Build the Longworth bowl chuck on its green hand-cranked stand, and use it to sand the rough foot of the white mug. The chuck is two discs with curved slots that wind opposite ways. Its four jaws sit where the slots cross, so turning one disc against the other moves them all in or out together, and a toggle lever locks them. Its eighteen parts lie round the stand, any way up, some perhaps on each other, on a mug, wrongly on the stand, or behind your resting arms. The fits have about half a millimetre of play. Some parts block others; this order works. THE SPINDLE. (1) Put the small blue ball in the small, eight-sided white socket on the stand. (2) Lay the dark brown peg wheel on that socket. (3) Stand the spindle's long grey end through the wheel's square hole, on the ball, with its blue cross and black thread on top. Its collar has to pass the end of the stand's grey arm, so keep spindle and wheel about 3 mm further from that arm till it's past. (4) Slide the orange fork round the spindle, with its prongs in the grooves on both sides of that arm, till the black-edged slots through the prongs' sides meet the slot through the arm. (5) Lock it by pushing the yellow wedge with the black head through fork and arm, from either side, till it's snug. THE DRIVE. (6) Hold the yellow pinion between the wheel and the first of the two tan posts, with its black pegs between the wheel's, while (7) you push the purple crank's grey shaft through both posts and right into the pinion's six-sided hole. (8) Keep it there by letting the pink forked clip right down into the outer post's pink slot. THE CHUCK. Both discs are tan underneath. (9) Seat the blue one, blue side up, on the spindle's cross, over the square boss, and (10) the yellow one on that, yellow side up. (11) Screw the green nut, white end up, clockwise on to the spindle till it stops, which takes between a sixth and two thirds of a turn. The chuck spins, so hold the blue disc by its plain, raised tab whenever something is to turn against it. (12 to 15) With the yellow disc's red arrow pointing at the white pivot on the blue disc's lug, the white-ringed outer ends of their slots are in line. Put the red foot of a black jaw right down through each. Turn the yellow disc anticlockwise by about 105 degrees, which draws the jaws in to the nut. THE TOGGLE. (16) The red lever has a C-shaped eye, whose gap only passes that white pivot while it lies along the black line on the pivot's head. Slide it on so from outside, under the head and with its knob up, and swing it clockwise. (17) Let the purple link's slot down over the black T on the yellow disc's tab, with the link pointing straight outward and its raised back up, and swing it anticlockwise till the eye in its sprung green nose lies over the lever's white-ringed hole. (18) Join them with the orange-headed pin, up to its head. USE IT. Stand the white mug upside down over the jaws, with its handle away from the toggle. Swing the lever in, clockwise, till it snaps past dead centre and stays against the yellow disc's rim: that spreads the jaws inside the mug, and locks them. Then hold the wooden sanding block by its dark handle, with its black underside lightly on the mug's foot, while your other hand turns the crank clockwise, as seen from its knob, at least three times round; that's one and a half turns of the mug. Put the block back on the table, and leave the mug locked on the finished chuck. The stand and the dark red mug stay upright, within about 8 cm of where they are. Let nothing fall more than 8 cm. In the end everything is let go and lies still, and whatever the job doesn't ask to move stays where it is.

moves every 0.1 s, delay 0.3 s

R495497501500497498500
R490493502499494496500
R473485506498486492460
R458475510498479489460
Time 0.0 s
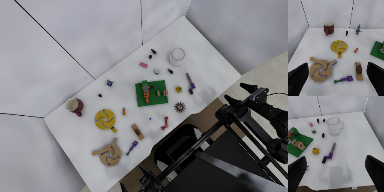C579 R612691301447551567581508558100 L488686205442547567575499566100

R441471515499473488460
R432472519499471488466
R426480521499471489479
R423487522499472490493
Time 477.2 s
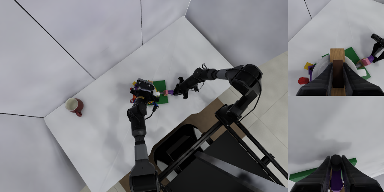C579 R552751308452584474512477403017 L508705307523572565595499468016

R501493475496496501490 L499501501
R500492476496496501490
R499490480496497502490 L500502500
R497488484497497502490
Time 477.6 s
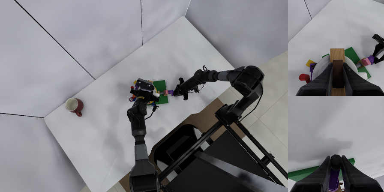C579 R552750306452584476512479403017 L508705307522572565595500468016

R496487486497497502490 L500502500
R496486488497498502490 L500502500
R495485491498498503490 L501502500
R495484495499498504490 L501502500
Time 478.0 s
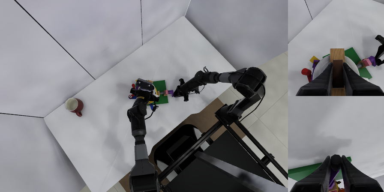C579 R552749304452585477511480403017 L508705308522572566595500468016

R493483498500499504490 L500503499
R493482501500500504490 L500502499
R492481504501501504490
R491481507502501504490 L500502499
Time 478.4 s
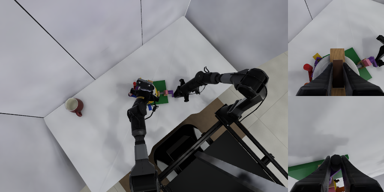C579 R552747304452584476512480403017 L508705308522572566595500468016

R490480509502502504490 L501503499
R489480511503502505490 L501502499
R488480514504502505490 L501502499
R488480517504503505490 L501502499
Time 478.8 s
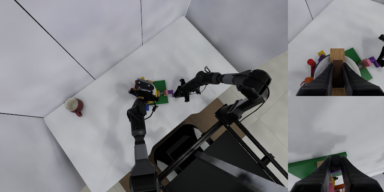C579 R552745303452584476512479403017 L508705308522571567595500469016

R487478520505504505490 L501502499
R487478521505504506490
R487477524506505506490 L501501499
R486477527506505506490
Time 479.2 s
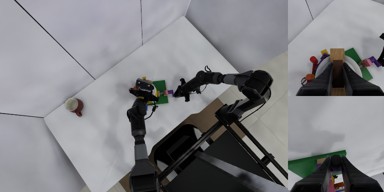C579 R552744303452585476512480403017 L507705308522571567595500469016

R486477529507506506490 L501500499
R486477530507506506490
R487478533508506506490 L501499499
R487480536508506506490
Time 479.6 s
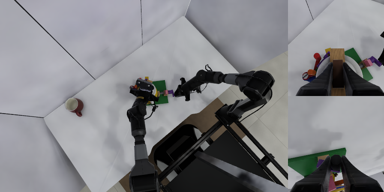C579 R552742304452584476512479403017 L507705308522571567595501469016

R488481537509507505490
R488482538509507505490
R489486539509507504490
R491488541509507504490
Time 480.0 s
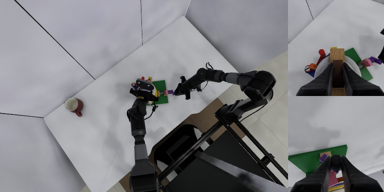C579 R552740306452584475512479403017 L507705308522571567595500469016

R493492539509507503490
R494494534507506502490
R497496526504505501490
R498498523503504501490
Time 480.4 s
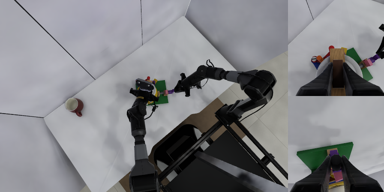C579 R551739312451585480511483402017 L507705308522572566595500469016

R500501522502504500490
R501503522503504500490
R502506520502504499490
R503508518502503499490
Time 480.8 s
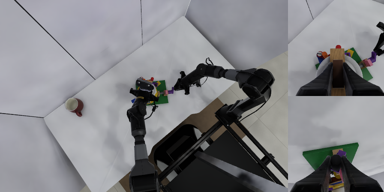C579 R551740314451585479512482402017 L507705308522572566595500469016

R504510515502503498490
R505510512501502498490
R505511508500501498490
R505512504
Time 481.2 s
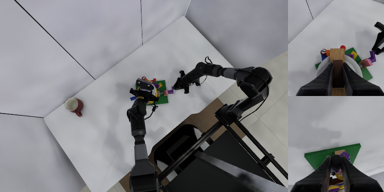C579 R551741315452585478511481403017 L507705308522572566595500469016

R505513501499500498490
R506513499498499498490
R506511498
R505511497
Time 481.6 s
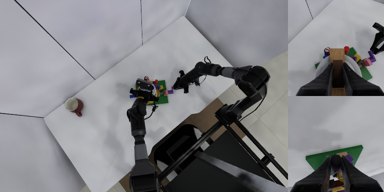C579 R551743316452585478511480403017 L508705308522572566595500469016

R504511496
R504513494499499499490
R504513494
R504511494
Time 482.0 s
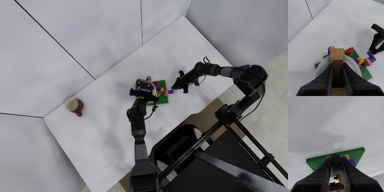C579 R551745316452585477511480403017 L508705308522572566595500468016

R504508495498499498490
R504506495
R504505496
R504505496
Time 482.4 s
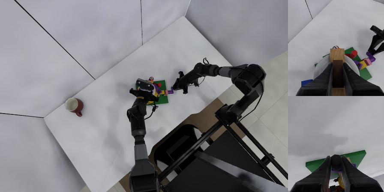C579 R551747316452585477511480403017 L508705307522572566595500468016

R504505495
R504504496
R504503496
R503503497
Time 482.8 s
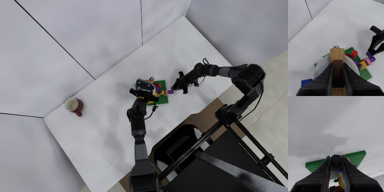C579 R551747315452585477511480403017 L508705307522572566595500468016

R503502497
R502502498
R502502498
R502501498
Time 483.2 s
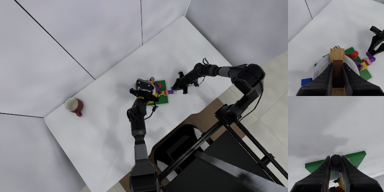C579 R551748315452585477511479403017 L508705307522572566595500469016

R503501498
R503501498 L500501500
R502501498
R501501498
R501500498
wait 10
L500500500
hold
hold
hold
L500499500
hold
hold
hold
hold
R503503496499498499490 L500500500
R504505493498498499490
R505506491498497498490
R507508488497497498490
R508508486497497498490
R510509484497496497490
R511510483496496497490
R511511481496495497490
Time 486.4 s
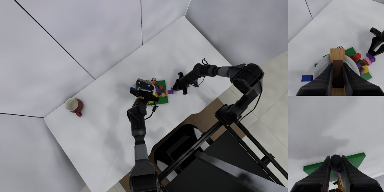C579 R551749314453585476511478403017 L508705307522572566595500469016

R512512478495495497490 L500500500
R512512476495494497490 L500501500
R512511477496494497490
R512509476496494497490 L499502500
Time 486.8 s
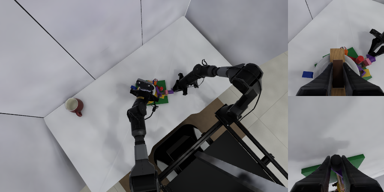C579 R552750313453585474511476403017 L508705307522572566595500469016

R510508478497494498490 L500502500
R509508481499495499490
R509508480499494499490 L500502500
R508505479500494499490 L500502500
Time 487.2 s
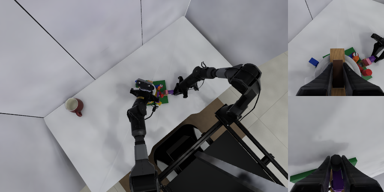C579 R552751308454584470512472405017 L508705307522572566595500468016

R507503477500494500490 L500503500
R505501474499494500490 L500503500
R505500474498495500490 L500503500
R503497475497495500490 L501502500
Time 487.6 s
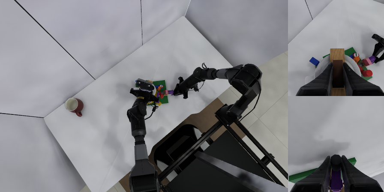C579 R552751307453584472512475404017 L508705308522572566595501468016

R501494477497496501490 L501502500
R500491478497496502490 L501502499
R499490480498496502490 L501502499
R497487483498497502490 L501502499
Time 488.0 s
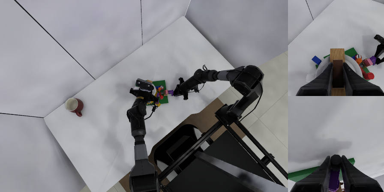C579 R552751306452584475512478403017 L507705308522571567595501468016

R496485485498497503490 L501502500
R495482486498497504490 L501502499
R494480488498498504490
R493478490498498505490 L501501500
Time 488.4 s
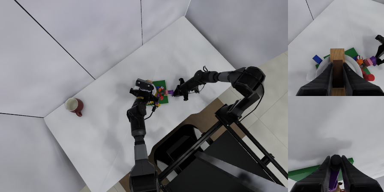C579 R552750306453585477511480403017 L507705308522571567595501469016

R492475494499498506490 L501500500
R490473497500499507490 L501499499
R500500500500500500490
R500500500 L501498500
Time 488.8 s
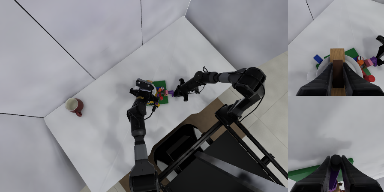C579 R553750305454586477510480403017 L507705308522571567595501469016

R499497500 L501499500
R498496500 L501498499
R498496500 L501498500
R498496500 L502498500
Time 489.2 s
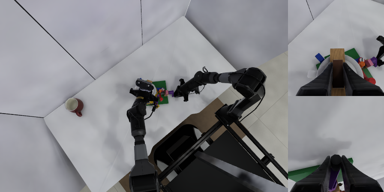C579 R553750305454586477510479403017 L507705308522571567595500469016

R498496500 L501497500
R498496500 L501497500
R498497500 L501498500
R498497500 L500498500
R498497501 L500498500
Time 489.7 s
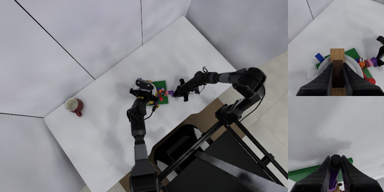C579 R553750305454586477510479403017 L507705308522572566595500469016

R499498501 L500498500
R499498501 L500498501
R498498501 L499498501
R499498501 L499498500
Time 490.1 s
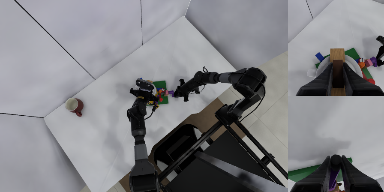C579 R553750304454586477510479403017 L508705308522572566595500469016

R499499501
R499499501
R499500501 L499499500
R499500501
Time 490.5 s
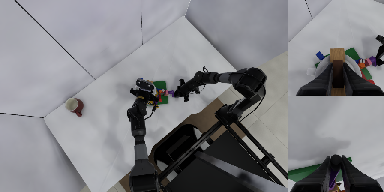C579 R553749304454586476511479403017 L508705307522572566595500468016

L499500500
hold
hold
hold
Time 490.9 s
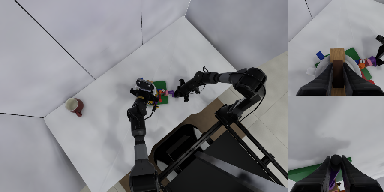C579 R553749304454586476511479403017 L508705307522572566595500468016

hold
R498498498500500501490 L500501500
R497496494499499502490
R496494492498499503490
R495491493498499504490
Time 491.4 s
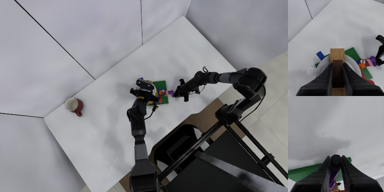C579 R553749304454586476511479403017 L508705307522572566595500468016

R494488494499498504490
R492486495499498504490
R491484498500499504490
R490483501501500504490 L500500500
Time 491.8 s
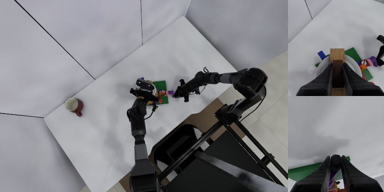C579 R553749303453585476511479403017 L508705308522572566595500468016

R490482504502500504490
R489482507502501504490
R489482510503501505490
R488482514504502505490
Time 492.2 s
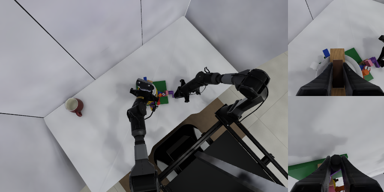C579 R553746302452584476511478403017 L507705308522572566595501468016

R487481516504502505490
R486481518505503505490 L500499500
R486480520505503505490
R485479523506504505490
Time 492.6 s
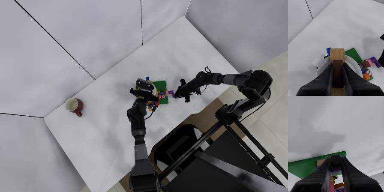C579 R553744302452584476511479403017 L507705308522572566595500468016

R485478526507504506490
R484478528508504506490
R484479531508505506490
R484480532508505506490 L500499500
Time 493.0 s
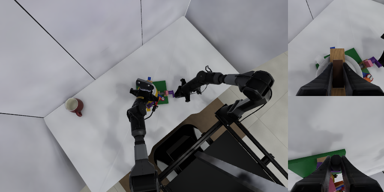C579 R553742303452584476511478403017 L507705308522572566595500469016

R484480534508506506490
R484481535509506505490
R485482537510506505490
R486484538510506504490
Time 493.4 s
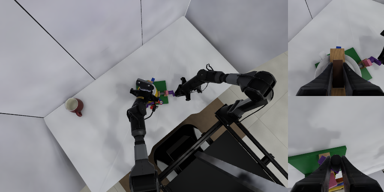C579 R553740304451584475511478403017 L508705307522572566595499468016

R487486538509507504490
R488488535508506503490
R491492529505505503490 L499501501
R493493528504505502490
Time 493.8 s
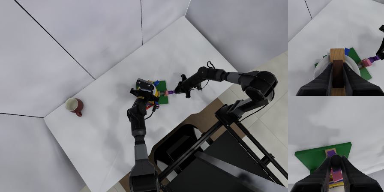C579 R552738310451585480510483402017 L508705307522572566595499468016

R494495529504505502490
R495496529504505501490
R497499527504504501490
R498502526504504500490 L499502500
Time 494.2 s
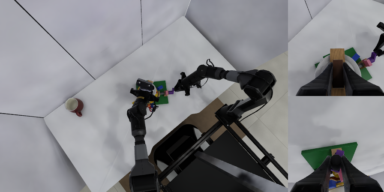C579 R552739312451585479510482402017 L508705307522572566595499468016

R499505525505504500490 L499502500
R500506523504504499490
R501508521504503499490
R502510518503503498490
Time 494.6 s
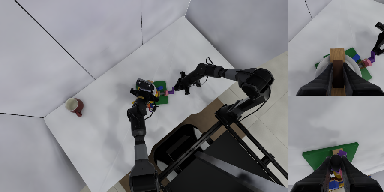C579 R552740313451584477511480403017 L508705308522572566595500468016

R503512515502502498490
R504513512502501498490
R504515509501501497490
R505516506501500497490
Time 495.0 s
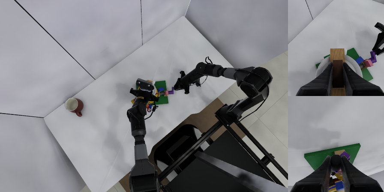C579 R552741314452584477511479403017 L508705308522572566595500468016

R506517503500500497490 L501501499
R506517500500499497490 L501500499
R507518497499499496490 L501500500
R508518494498498496490
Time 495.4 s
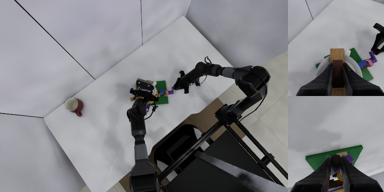C579 R552743315452584477511479403017 L507705308522571566595500468016

R508519491498498496490
R509519489497498496490 L501499500
R509519487497497495490
R509519485497496495490
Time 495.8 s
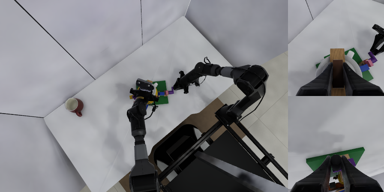C579 R552745315452584477510479403017 L507705308522572566595500469016

R509519483496496496490 L500498500
R509518481496495496490 L500498500
R509517479495495496490 L500498501
R510516477495494496490 L500498501
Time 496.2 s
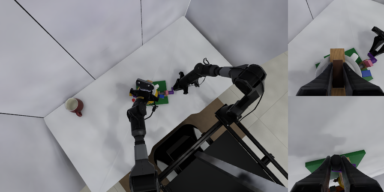C579 R552748315452585476510479403017 L507705308522572566595499469016

R510515474495494496490
R509515473495494496490 L499498501
R509513471495493497490 L498498501
R509512469494493497490 L499498501
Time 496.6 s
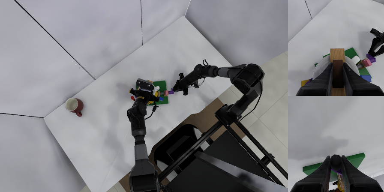C579 R552749313452584476510478403017 L508705307523572566595499468016

R508510468494493498490 L499499501
R507508468494493498490
R505504472496493500490
R503501477498494500490
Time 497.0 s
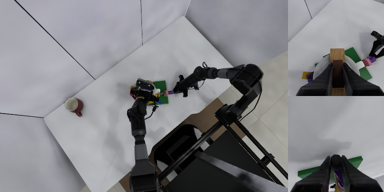C579 R552751309453584474510476403017 L508705307522572565595500468016

R502499477499494501490
R501499478499494501504
R500496481499495501500
R498493483499495501490
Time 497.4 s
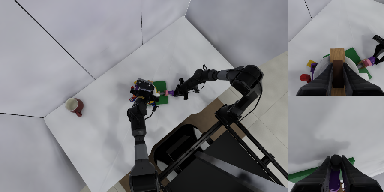C579 R552751305452584473511475404017 L508705307522572566595500468016

R497491484499495502490 L500500500
R497490485499496502504
R496489488499496502490 L500501500
R494488492500497502494
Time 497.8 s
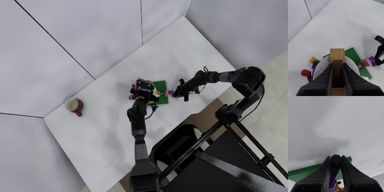C579 R553749304452584475511477403017 L508705307522572566595500468016

R493486495500498503494
R492485497501498503494
R491485500501499504490
R490484503502499504490
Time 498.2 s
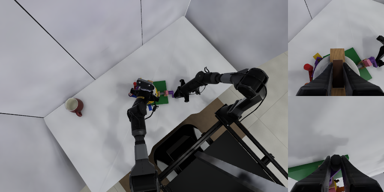C579 R553747303452584475511478403017 L508705308522572566595500468016

R489483506502500504490
R489482508503500504504
R488482511503501504500
R487481514504502505490
